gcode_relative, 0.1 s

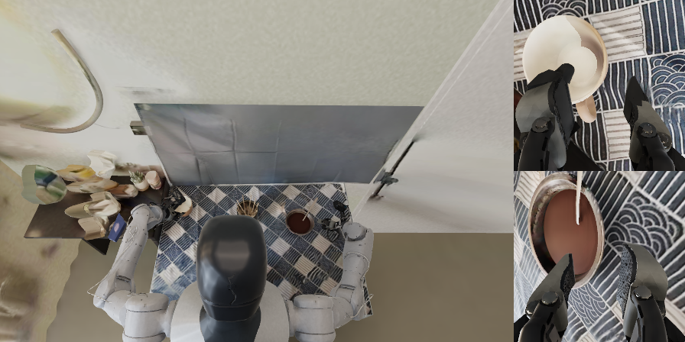R 490 -424 87, 54 49 -68, -6 -79 -61, 36. L 537 301 126, 52 -40 -76, -75 -64 -17, 37. Camera -105 -49 1424, 56 -3 -82, -1 -100 3

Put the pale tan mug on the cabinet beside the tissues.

T1 G91 G1 X0.0 Y0.0 Z0.0 A0.0 B0.0 C0.0 S34.7
T2 G91 G1 X0.9 Y-1.6 Z-0.3 A0.0 B0.0 C0.0 S35.9
